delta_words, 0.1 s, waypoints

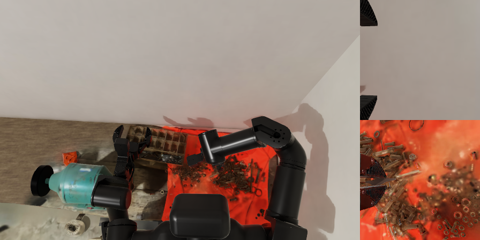R 206 1182 337, 27 96 -4, -19 9 98, 12. L -193 950 457, 9 25 96, 100 -1 -10, 105. Camera 1249, 0 89 46, 100 0 0

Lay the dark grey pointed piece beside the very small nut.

R right 35 up 2 away 21 tipaway 1 tipleft 2 close 12
